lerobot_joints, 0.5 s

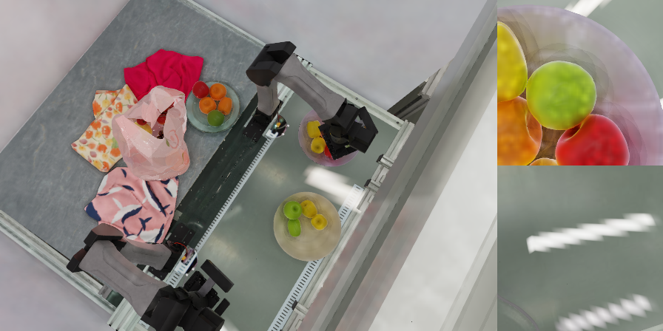R joints 2 63 72 -84 4 -82, 193 -353 202, 25 -6 -97, 96 -10 26, 74. L joints -1 82 64 -59 -15 -54, 265 310 98, 22 25 -94, 81 -58 4, 74. Camera 170 -58 1053, -10 16 -98, 84 55 0
{"right_j1.pos": 1.9, "right_j2.pos": 63.5, "right_j3.pos": 72.1, "right_j4.pos": -83.8, "right_j5.pos": 3.6, "right_j6.pos": -82.0, "right_grip.pos": 100, "left_j1.pos": -0.8, "left_j2.pos": 82.2, "left_j3.pos": 63.6, "left_j4.pos": -58.6, "left_j5.pos": -14.6, "left_j6.pos": -54.0, "left_grip.pos": 100}

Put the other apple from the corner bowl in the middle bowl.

{"right_j1.pos": 1.9, "right_j2.pos": 63.5, "right_j3.pos": 72.1, "right_j4.pos": -83.8, "right_j5.pos": 3.6, "right_j6.pos": -82.0, "right_grip.pos": 100, "left_j1.pos": 2.2, "left_j2.pos": 86.6, "left_j3.pos": 56.9, "left_j4.pos": -44.2, "left_j5.pos": -12.8, "left_j6.pos": -50.8, "left_grip.pos": 100}
